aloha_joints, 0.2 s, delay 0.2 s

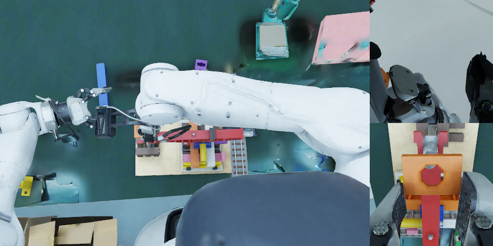R joints 13 -92 -13 -75 6 -12 67, 378 138 251, 0 25 -97, 100 -2 -1, 42. L joints 45 -45 -40 -52 -72 38 -73, 468 231 210, 21 -96 -17, 88 11 46, 62. Camera 170 52 1050, 26 -2 -97, -7 -100 0
[0.791, -0.780, -0.702, -0.916, -1.258, 0.659, -1.270, 0.52, 0.225, -1.610, -0.224, -1.306, 0.098, -0.206, 1.169, 0.35]

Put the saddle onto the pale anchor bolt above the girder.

[0.791, -0.780, -0.702, -0.916, -1.258, 0.659, -1.270, 0.52, 0.201, -1.624, -0.244, -1.293, 0.089, -0.192, 1.166, 0.00]
